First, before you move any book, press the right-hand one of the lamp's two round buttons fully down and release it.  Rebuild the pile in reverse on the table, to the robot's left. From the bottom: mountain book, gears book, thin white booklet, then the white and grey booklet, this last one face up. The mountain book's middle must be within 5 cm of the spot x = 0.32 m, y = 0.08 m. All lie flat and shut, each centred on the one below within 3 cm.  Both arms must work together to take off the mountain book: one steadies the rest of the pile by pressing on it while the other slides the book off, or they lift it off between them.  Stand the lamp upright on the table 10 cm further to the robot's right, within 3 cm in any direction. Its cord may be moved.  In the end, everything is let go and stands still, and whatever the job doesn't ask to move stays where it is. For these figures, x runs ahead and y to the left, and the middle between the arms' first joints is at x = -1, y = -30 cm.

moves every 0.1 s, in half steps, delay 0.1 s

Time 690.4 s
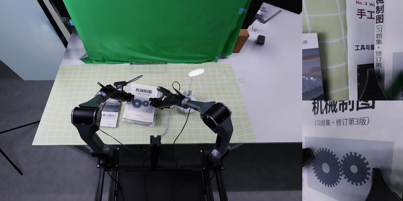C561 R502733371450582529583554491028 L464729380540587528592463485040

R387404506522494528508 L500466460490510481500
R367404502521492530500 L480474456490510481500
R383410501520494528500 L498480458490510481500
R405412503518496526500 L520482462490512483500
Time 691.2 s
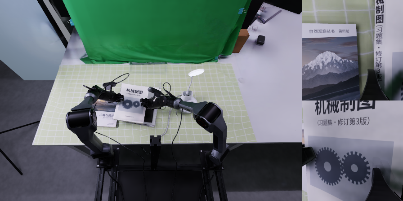C561 R484732369443577528580560495028 L447728378541586529591461487040

R380400495519494530514 L502482460490510477500
R392400496519494530500 L514482461490512477500
R384398491519492530494 L503484462490510475500
R386400491519494530487 L501486466490510477500
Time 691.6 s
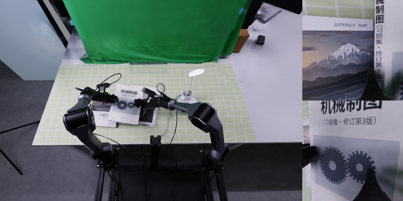C561 R476732369440575527577563497037 L439727376542585530591459489040

R400398495520494528493 L517484467490512477500
R388390490519494532500 L513484467490512475500
R404390493519494530500 L529484469490514475500
R387388488519494532500 L511486467490512475500
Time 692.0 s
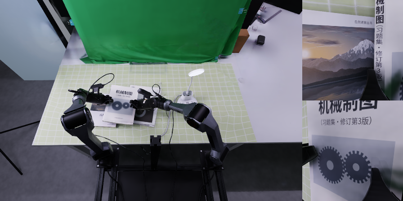C561 R468733368437573526576566499031 L431727375542585532590458490040

R403388487517496530500 L527486470490514475500
R395384484517494532500 L521486470490512475500
R411384488519494530500 L537486471488514475500
R393382482519492532500 L519488468488514473500
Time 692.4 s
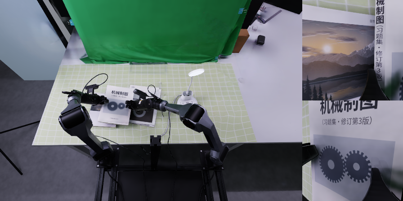C561 R462734368435571525574568499031 L424727375543584533590458492040

R405384481519494530500 L531488469488514473500
R415384482517496530500 L543488470490516475500
R404382479517494532500 L531488469490516475500
R409382482519494532500 L537488471490516475500
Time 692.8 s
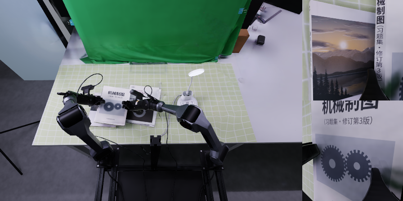C561 R456734367433570525572569500031 L419728374543584534590457493040

R417380480519494530500 L545488472490516475500
R414380478517494530500 L541488472490516473500
R417378480517496530500 L545486472490514473500
R423376481517496530500 L553486473490514473500
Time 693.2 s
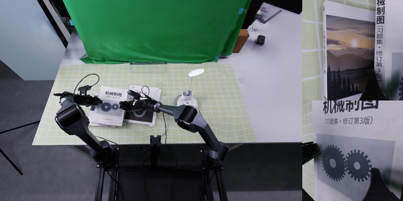C561 R452734367431568525571571500031 L414728374543583534590457493040

R414384478517494530500 L537494473490514475500
R417384480517494530500 L540494476490514475500
R402388477517492530500 L520502476492512477500
R414386478518494528500 L532498475492514477500
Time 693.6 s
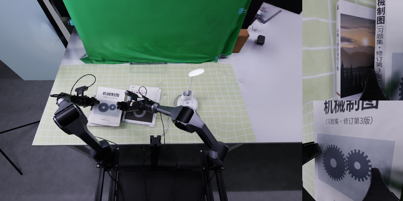C561 R447736366430568524570572501031 L410730373543583535590456495040

R420382479518494528500 L538494477492514477500
R424380477517494530500 L538490479492514477500
R430378479517494530500 L544488480492514477500
R424378479518494528500 L538490479494514477500
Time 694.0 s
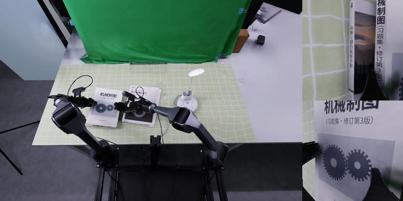C561 R444737366430567523570572501031 L406731373542584535590457495040

R432394478516494526500 L544502478492514477500
R440408474514494523500 L550510479492514477500
R448416475516494522500 L558514477492514477500
R448410479516494524500 L558506479492514477500
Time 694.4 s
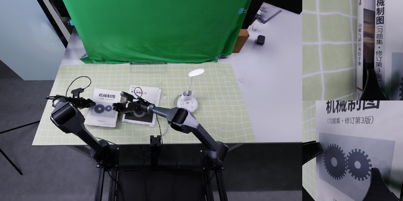C561 R442738366430568522570572503031 L404733372542584535590456495040

R450416477514496521500 L560506479492514477500
R450422477512496521500 L560504481492512477500
R452428477512496519500 L562506480492512477500
R452434477512496519500 L562504480492512477500
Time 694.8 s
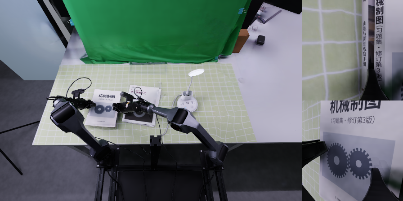C561 R442738365429567522569572504031 L403735372542584534590457495040

R454438476510496517500 L562504480492512477500
R454444476510496517500 L562504480492512475500
R454446476510496517500 L564502480492512475500
R456444476510496517500 L564500480492512475500
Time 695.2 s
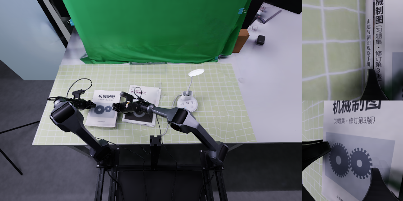C561 R441738365429567522569572504031 L403737372542584534590457494040

R456444476510496517500 L564498480492510475500
R456444476511496515500 L564498480490510475500
R456444476511496515500 L564498480490510475500
R456444476509498515500 L564498480490512475500
